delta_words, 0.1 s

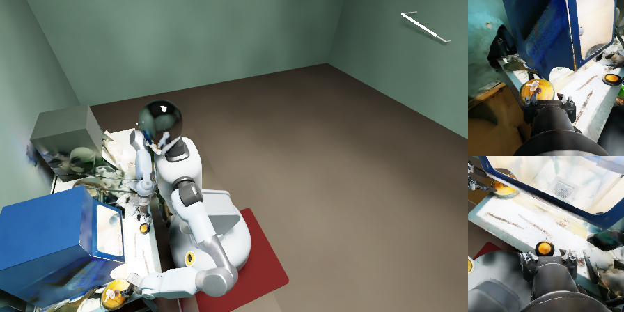R -578 1314 761, -21 94 -27, -79 0 61, 83. L -568 1307 411, -71 67 22, 30 0 95, 66. Camera 1366, 0 68 73, 100 0 0

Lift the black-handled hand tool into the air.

R left 1 up 9 away 9 ccw 1 L right 15 away 26 tipaway 0
